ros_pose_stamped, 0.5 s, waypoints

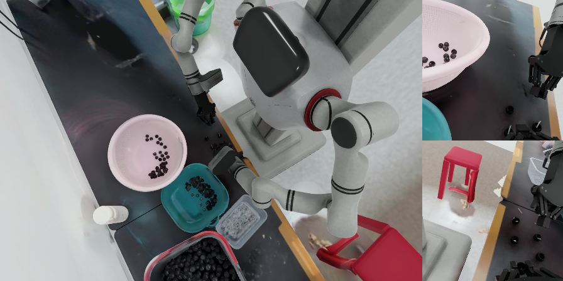R 175 -78 36, 3 72 -70, 92 26 31, 15. L 211 23 46, 4 -73 -69, -94 -25 21, 0. Camera 346 219 1046, -13 -22 -97, -86 50 0
right_pose: {position: {x: 0.1755, y: -0.0783, z: 0.0356}, orientation: {x: -0.510, y: -0.767, z: -0.333, w: 0.200}}
right_gripper: {position: 0.0150}
left_pose: {position: {x: 0.2106, y: 0.0229, z: 0.0463}, orientation: {x: 0.752, y: -0.526, z: 0.244, w: 0.312}}
left_gripper: {position: 0.0003}

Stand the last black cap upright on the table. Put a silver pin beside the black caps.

right_pose: {position: {x: 0.1733, y: -0.0701, z: 0.0356}, orientation: {x: -0.583, y: -0.665, z: -0.351, w: 0.307}}
right_gripper: {position: 0.0081}
left_pose: {position: {x: 0.2128, y: 0.0147, z: 0.0483}, orientation: {x: 0.667, y: -0.570, z: 0.330, w: 0.348}}
left_gripper: {position: 0.0000}
